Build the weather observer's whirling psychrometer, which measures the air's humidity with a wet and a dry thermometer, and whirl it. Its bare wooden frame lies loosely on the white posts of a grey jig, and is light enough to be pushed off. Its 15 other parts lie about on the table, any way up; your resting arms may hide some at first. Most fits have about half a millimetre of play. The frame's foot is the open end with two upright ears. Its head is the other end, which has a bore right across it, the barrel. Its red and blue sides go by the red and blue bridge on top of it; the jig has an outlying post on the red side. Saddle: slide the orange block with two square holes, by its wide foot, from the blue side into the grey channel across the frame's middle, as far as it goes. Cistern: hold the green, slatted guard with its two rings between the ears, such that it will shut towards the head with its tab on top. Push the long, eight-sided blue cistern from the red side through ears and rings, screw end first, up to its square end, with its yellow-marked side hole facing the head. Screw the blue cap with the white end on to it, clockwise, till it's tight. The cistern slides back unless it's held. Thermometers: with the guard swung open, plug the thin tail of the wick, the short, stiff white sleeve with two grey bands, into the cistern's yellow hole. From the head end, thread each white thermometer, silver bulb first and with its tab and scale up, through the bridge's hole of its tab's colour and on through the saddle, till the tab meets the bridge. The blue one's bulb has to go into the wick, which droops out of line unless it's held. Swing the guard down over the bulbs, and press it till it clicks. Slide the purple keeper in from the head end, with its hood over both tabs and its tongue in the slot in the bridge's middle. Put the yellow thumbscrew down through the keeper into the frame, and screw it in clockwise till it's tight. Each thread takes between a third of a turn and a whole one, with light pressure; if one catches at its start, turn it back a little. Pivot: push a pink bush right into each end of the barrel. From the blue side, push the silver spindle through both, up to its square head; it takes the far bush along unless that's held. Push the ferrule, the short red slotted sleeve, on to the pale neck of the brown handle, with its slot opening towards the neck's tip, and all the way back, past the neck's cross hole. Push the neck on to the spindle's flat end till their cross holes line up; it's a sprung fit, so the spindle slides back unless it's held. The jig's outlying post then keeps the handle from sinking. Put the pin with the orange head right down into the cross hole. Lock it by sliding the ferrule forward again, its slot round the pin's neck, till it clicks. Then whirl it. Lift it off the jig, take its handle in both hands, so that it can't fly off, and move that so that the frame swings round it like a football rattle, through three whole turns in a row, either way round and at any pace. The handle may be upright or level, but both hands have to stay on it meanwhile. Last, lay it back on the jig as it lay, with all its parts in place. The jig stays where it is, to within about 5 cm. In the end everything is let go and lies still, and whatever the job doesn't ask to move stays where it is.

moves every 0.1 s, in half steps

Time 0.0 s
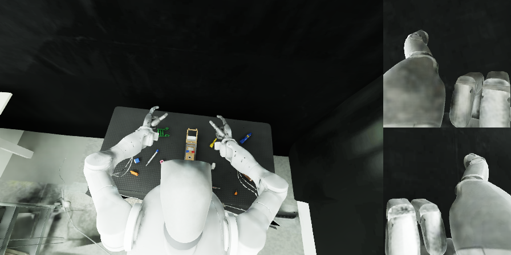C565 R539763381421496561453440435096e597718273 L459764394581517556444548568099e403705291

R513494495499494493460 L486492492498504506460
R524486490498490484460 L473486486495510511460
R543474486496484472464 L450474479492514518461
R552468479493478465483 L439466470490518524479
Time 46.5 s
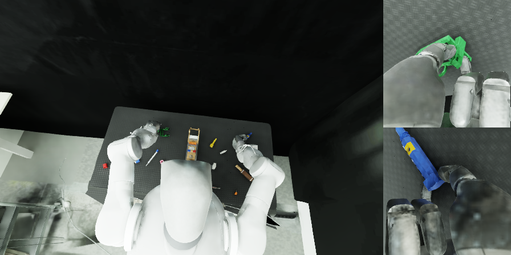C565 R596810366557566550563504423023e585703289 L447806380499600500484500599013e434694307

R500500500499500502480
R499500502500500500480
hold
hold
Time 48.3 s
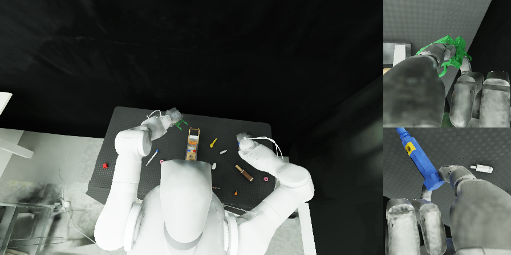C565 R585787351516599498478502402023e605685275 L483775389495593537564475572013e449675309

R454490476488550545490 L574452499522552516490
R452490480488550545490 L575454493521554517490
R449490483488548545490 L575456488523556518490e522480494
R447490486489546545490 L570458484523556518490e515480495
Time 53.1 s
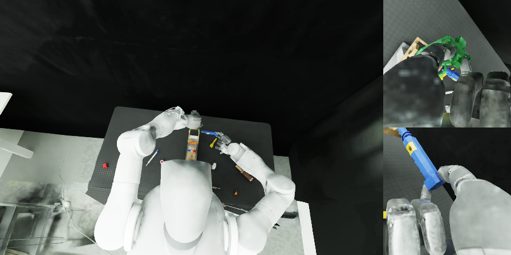C565 R547785369430502571504400507022e602713271 L511766382512576564599491492013e450676309

L500512500
L501510498
L501510498
L500506500e493512501
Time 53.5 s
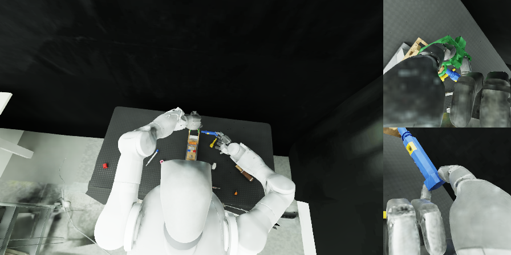C565 R547785369430502571504400507022e602713271 L512768382512576564599491492013e450678309

Le493508501
hold
hold
hold
L500506500
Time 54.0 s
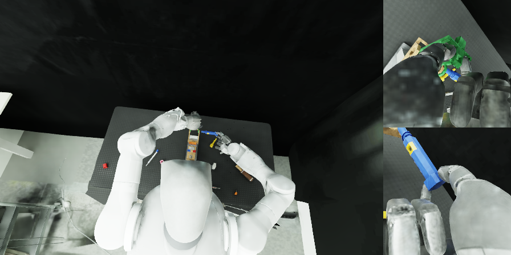C565 R547785369430502571504400507022e602713271 L511769382512576564599491492013e450679309

L500510500
L502512501498502499490
L502510501
L501512498
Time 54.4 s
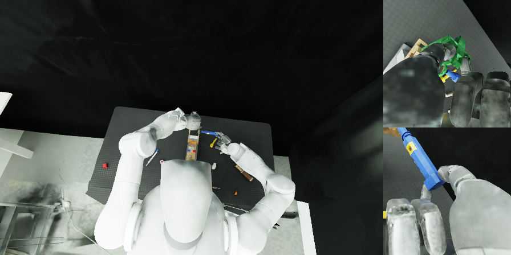C565 R547785369430502571504400507022e602713271 L511771382513576563599491491013e450681309

L501512498
L501512498
L502512501
L502506501
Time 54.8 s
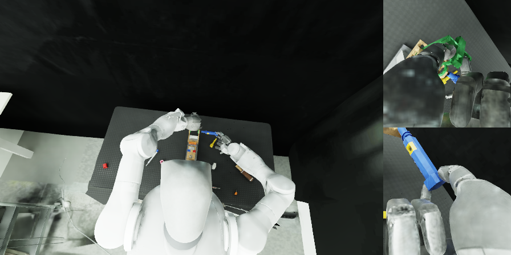C565 R547785369430502571504400507022e602713271 L512773383513576563599491491013e451683309

hold
hold
hold
R499500497
R499500493496500498490
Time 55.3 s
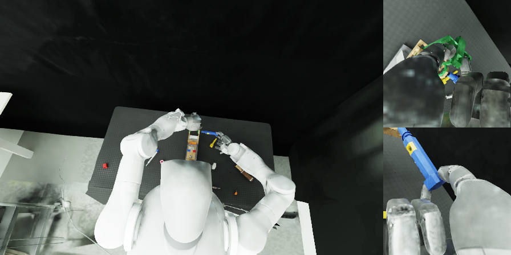C565 R547784369430502571504400507022e602713271 L512773383513576563599491491013e451683309

R499500493
hold
hold
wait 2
R496500500
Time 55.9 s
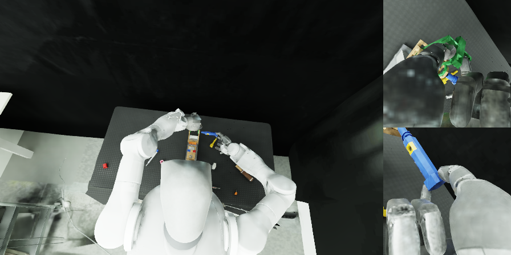C565 R547785368430504571503400508022e602713271 L512773383513576563599491491013e451683309

R490500502
R491500501
R496500500
hold
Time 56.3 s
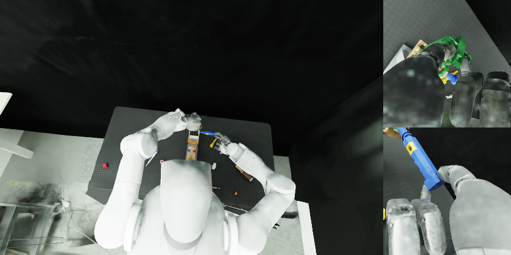C565 R545784368430504571503400508022e602713271 L512773383513576563599491491013e451683309

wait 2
R491500501
R484500502
R480500502
R480500502
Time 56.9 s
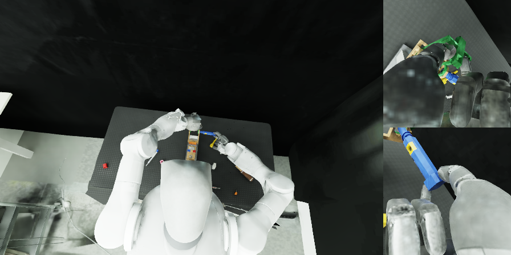C565 R542785368430504571503400508022e601713272 L512773383513576563599491491013e451683309

R480500502
R481498503
R488500502
hold
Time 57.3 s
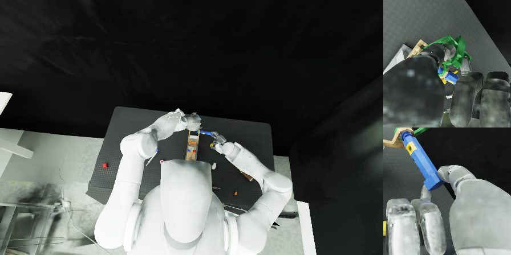C565 R539784369430504571503400508022e599714273 L512773383513576563599491491013e451683309

hold
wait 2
R496500500
R489500500
R487500501
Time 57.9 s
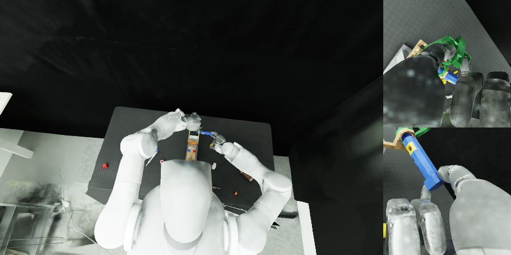C565 R538785369430504571503400508022e599714273 L512773383513577563599491491013e451683309

R487500501
R487500501
R487500501
R491498501
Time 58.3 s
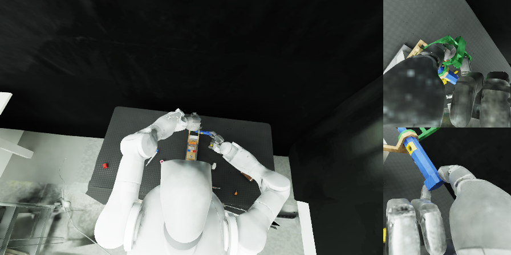C565 R536785369430504572503400508022e598715274 L511773383513577563599491491013e451683309

R496498500
hold
hold
R493500501
R487500501
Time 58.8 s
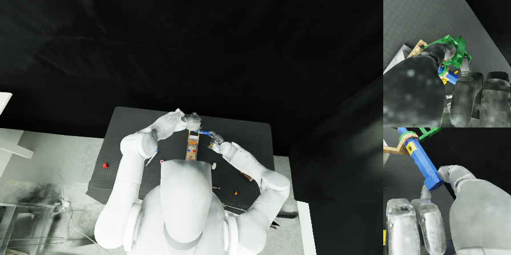C565 R535785369430504572503400508022e598715275 L511773383513577563599491491013e451683309

R485498500
R485498500500498500490
R482498501
R482498501
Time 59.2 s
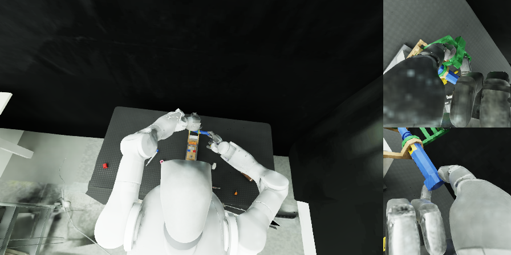C565 R533785370430504571502400509022e596715275 L511773382513577563599491491013e451683309

R484498502
R484498502
R484498502
R485498500
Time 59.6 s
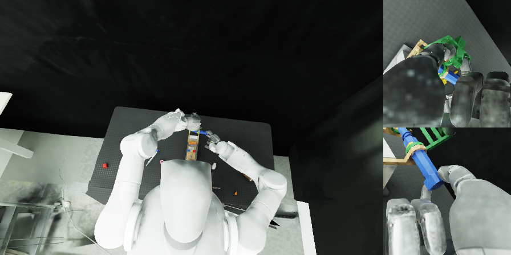C565 R530785370430505571502400509022e595716276 L512773382513577563599491491013e451683309

R485498500
R484498502
R482498501
R484500502500500500490
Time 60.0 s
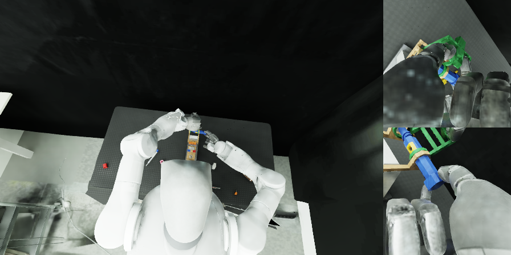C565 R528785370430505571502400509022e594716277 L512773382513577563599491491013e451683309

R484500502
R485498500
R491498501
R496498500
